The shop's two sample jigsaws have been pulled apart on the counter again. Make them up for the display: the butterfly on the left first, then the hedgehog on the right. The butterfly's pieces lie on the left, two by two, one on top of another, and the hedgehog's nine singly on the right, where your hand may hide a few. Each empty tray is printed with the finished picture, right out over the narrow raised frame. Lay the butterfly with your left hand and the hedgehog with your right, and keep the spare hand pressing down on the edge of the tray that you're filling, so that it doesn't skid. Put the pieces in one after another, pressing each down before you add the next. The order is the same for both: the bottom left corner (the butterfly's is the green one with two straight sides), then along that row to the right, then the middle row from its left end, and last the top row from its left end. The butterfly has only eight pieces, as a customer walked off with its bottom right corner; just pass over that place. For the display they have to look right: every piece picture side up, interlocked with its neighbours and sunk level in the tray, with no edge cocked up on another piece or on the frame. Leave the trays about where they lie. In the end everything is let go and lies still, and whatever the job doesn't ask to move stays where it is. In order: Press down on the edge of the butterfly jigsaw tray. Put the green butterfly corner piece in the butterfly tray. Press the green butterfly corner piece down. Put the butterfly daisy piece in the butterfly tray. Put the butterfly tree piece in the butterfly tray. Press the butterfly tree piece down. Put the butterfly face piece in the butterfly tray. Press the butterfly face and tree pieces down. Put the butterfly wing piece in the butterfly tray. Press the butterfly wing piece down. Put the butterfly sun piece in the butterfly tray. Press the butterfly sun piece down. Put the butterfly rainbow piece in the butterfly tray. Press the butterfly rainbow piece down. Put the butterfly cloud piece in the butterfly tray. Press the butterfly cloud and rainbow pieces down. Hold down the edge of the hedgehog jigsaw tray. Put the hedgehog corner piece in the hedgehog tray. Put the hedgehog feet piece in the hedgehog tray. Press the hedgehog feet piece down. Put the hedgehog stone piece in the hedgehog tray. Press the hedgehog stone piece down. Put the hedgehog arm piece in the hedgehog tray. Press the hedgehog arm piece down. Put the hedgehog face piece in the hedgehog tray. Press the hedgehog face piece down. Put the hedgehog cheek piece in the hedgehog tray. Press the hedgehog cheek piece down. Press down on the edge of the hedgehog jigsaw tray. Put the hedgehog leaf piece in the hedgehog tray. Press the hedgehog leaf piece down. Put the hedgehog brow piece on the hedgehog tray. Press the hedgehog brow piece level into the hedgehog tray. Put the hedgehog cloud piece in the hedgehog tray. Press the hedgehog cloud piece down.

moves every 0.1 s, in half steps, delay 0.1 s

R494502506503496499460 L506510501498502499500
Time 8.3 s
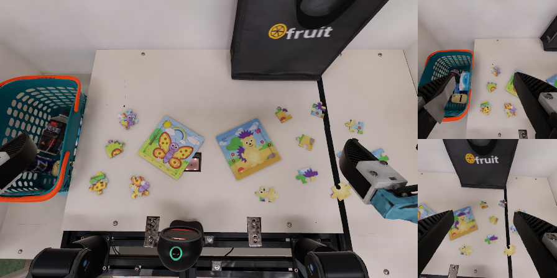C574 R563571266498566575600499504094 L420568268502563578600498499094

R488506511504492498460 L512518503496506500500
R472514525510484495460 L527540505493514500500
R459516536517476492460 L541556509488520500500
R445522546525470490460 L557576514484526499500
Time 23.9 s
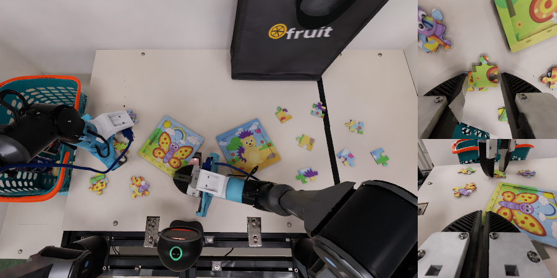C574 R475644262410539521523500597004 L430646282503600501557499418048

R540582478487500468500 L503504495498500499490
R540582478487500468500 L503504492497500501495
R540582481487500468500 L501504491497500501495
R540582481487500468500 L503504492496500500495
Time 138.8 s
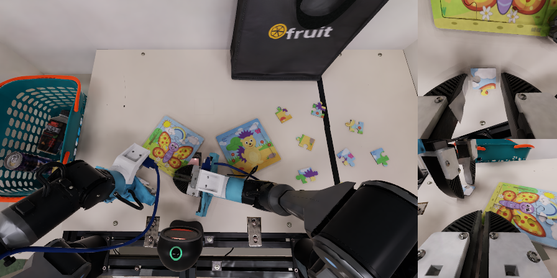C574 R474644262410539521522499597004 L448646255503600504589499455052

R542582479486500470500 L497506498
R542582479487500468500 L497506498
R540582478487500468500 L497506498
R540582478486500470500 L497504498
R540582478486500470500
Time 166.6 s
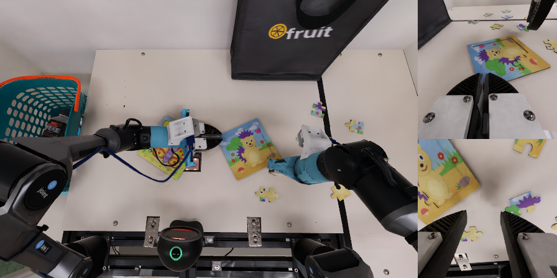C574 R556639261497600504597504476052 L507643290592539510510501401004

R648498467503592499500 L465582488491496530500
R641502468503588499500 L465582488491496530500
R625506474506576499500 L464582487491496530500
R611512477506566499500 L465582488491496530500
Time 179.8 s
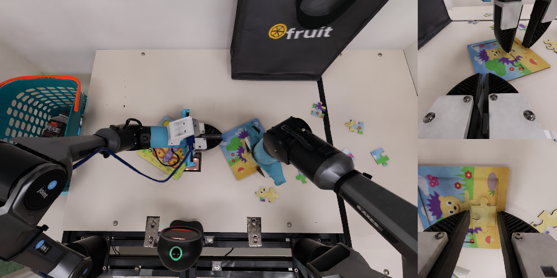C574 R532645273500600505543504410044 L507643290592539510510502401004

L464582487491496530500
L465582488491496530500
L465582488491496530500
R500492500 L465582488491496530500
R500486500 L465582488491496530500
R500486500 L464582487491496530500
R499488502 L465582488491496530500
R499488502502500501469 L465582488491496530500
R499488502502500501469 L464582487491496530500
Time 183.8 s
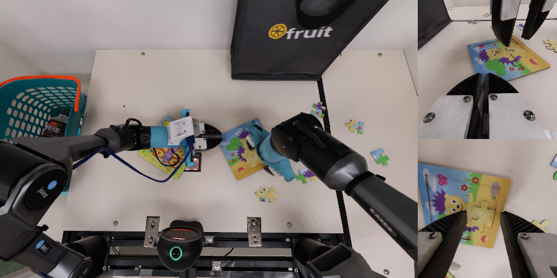C574 R536642274500600505560504420051 L507643290592539510510502401004

R557476522503408499500 L465582488491496530500
R562476522504398498500 L465582488491496530500
R565480524504390498500 L464582487491496530500
R568482526504386498500 L464582487491496530500
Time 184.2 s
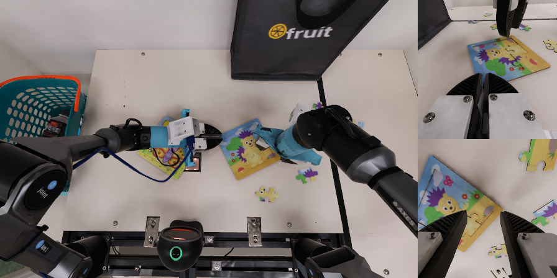C574 R546640277498600504592504460052 L507643290592539510510502401004

R569484529504384498500 L465582488491496530500
R568490526502382497500 L465582488491496530500
R567496525502384497500 L464582487491496530500
R565498524501388498500 L465582488491496530500
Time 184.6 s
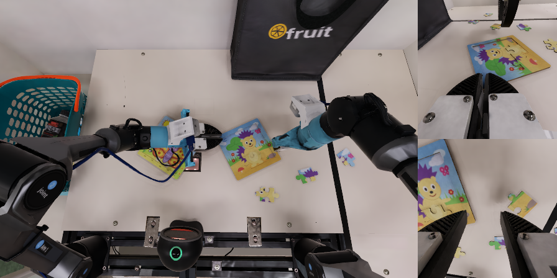C574 R558639281496600503597503525052 L507643290592539510510502401004

R561502524501396498500 L465584488491496530500
R557504522501404498500 L465582488491496530500
R548506518501418498500 L464582487491496530500
R542508517501430498500 L465582488491496530500
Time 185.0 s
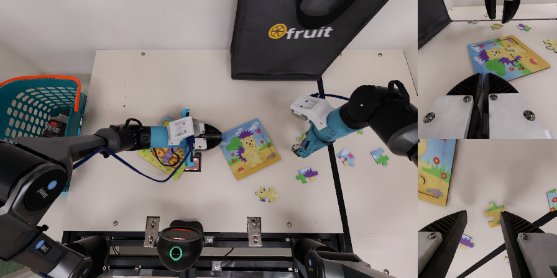C574 R569641285495600501567503574052 L507643290592539510510502401004

R529508511500450500500 L465584488491496530500
R521508508500466500500 L464582487491496530500
R514506508502482501500 L464582487491496530500
R508504510503490499500 L465582488491496530500
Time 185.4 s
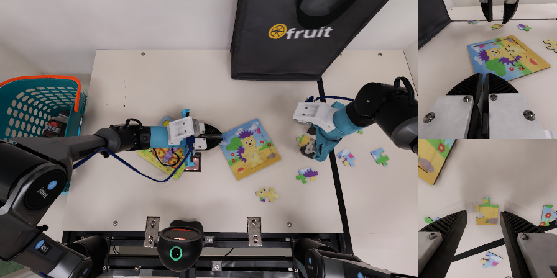C574 R573644286495600498544504590052 L507643290592539510510502401004

R505500510 L465582488491496530500
R504496509 L464582487491496530500
R505496508 L465582488491496530500
R503494507 L465582488491496530500
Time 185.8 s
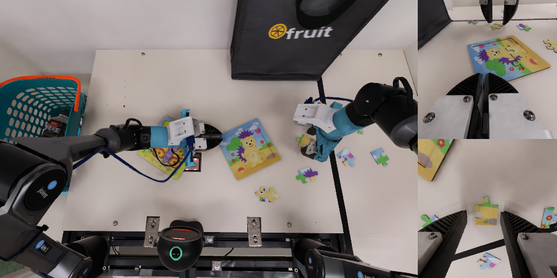C574 R573644286495600498542504591052 L507643290592539510510502401004

R503496507 L464582487491496530500
R503496507 L465582488491496530500
R504496505 L465582488491496530500
R502496504 L464582487491496530500
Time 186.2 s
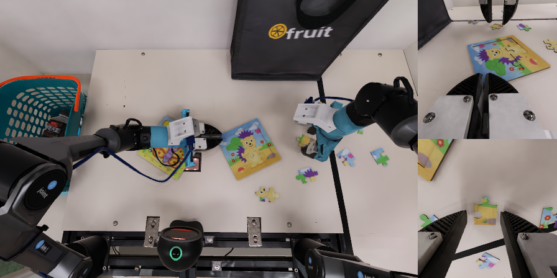C574 R574644287495600498541504591052 L507643290592539510510502401004

L465582488491496530500
L465582488491496530500
L464582487491496530500
L465582488491496530500
R501502498 L465582488491496530500
R502504497 L464582487491496530500
R502506497499502502500 L464582487491496530500
R503510495 L465582488491496530500
R501514494 L465582488491496530500
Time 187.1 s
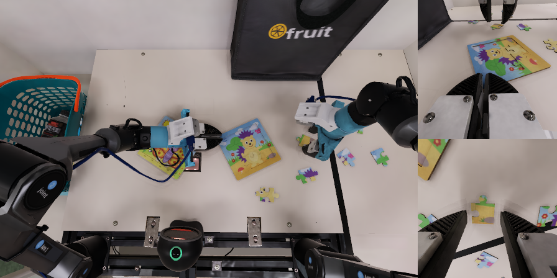C574 R575644287495600499542503591052 L507643290592539510510502401004

R499518494 L464582487491496530500
R495520492 L464582487491496530500
R496522491 L465582488491496530500
R495518490 L465582488491496530500
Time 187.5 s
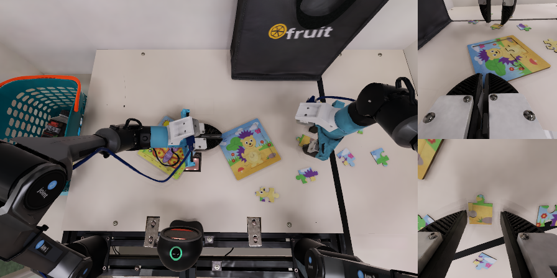C574 R575645288495600500542502591052 L507643290592539510510502401004

R495514490 L464582487491496530500
R495510490 L465582488491496530500
R495510490 L465582488491496530500
R495510490 L464582487491496530500
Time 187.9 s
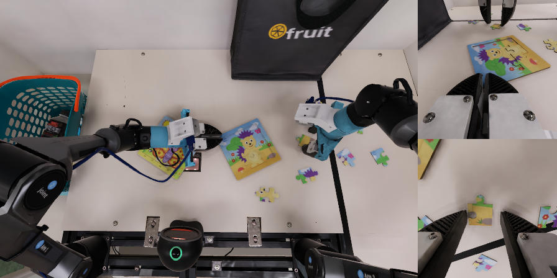C574 R575646288495600500542502591052 L507643290592539510510502401004

R495508492 L465582488491496530500
R498504496 L465582488491496530500
L464582487491496530500
L464582487491496530500
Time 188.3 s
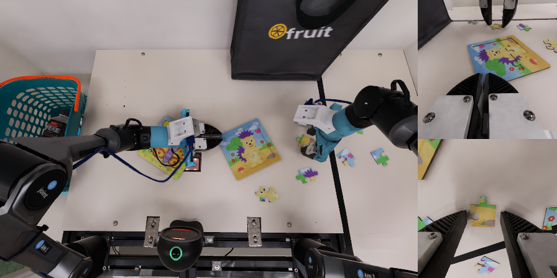C574 R575647287495600499542504591052 L507643290592539510510502401004

L465582488491496530500
R500500500500500500482 L465582488491496530500
R500500500500500500482 L465582488491496530500
R500500500500500500490 L465582488491496530500
L464582487491496530500
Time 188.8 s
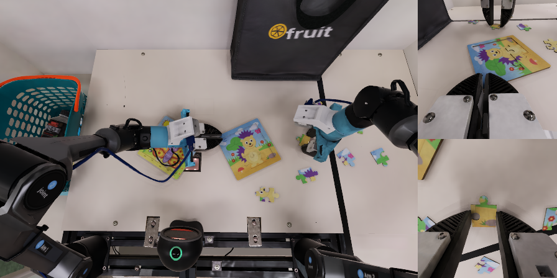C574 R575647287495600499542504591037 L507643290592539510510502401004

L464582487491496530500
L465582488491496530500
R500492500500500500506 L465582488491496530500
R500484500 L464582487491496530500
R481468493500512500500 L464582487491496530500
R461450490500524500500 L465582488491496530500
R421448479500550500500 L465582488491496530500
R393456471499566502500 L464582487491496530500
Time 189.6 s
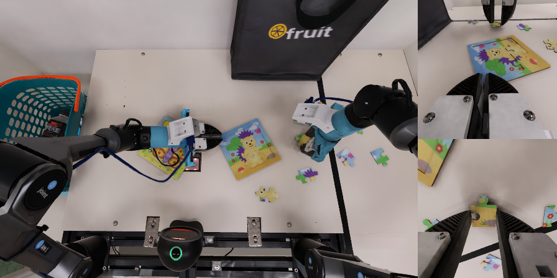C574 R571643286495600499549503587037 L507643290592539510510502401004

R379474464499578502500 L464582487491496530500
R376488458498582503500 L465582488491496530500
R399502465499570502500 L465582488491496530500
R425510477500556500500 L465582488491496530500
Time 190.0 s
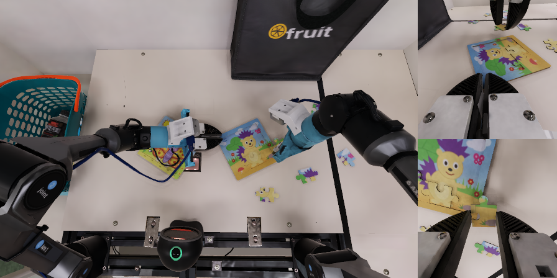C574 R550640280494600500580505560037 L507643290592539510510502401004

R458512492503534499500 L465582488491496530500
R480512502504516500500 L464582487491496530500
R492514505504506498500 L464582487491496530500
R496514502 L464582487491496530500
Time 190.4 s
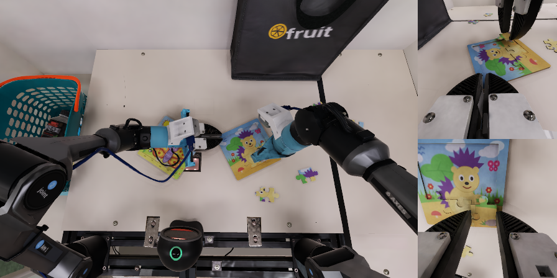C574 R543642277494600501590505544037 L507643290592539510510502401004

R498510503 L465582488491496530500
R501504503 L465582488491496530500
L465582488491496530500
L464582487491496530500
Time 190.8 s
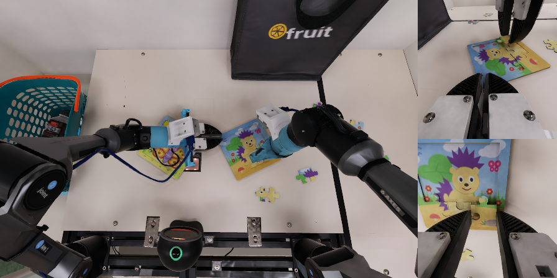C574 R542644277494600501590505543037 L507643290592539510510502401004

L465582488491496530500
L465582488491496530500
L464582487491496530500
L464582487491496530500
L465582488491496530500
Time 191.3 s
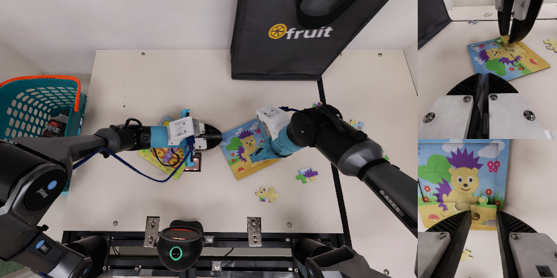C574 R542644278495600502590504543037 L507643290592539510510502401004

L465582488491496530500
R498504499 L464582487491496530500
R497508498 L465582488491496530500
R497510498 L465582488491496530500
R498510499499502502500 L464582487491496530500
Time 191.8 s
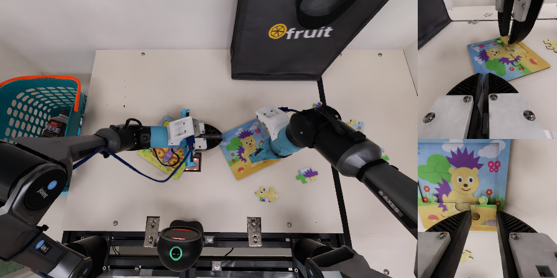C574 R542644277495600502590503544037 L507643290592539510510502401004

R500506500 L465582488491496530500
R499504502 L465582488491496530500
L464582487491496530500
L464582487491496530500
